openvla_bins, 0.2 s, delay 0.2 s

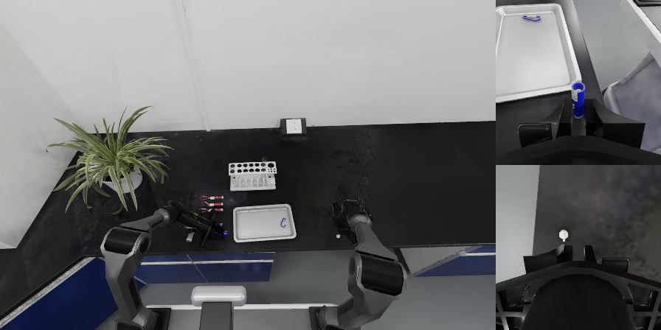R 369 249 887, 17 49 85, -26 -81 52, 14. L -104 286 902, 76 52 38, -16 73 -66, 12. Camera 921, -3 -63 -77

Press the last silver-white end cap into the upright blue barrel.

128 128 128 128 129 129 45 128 128 128 128 128 128 0
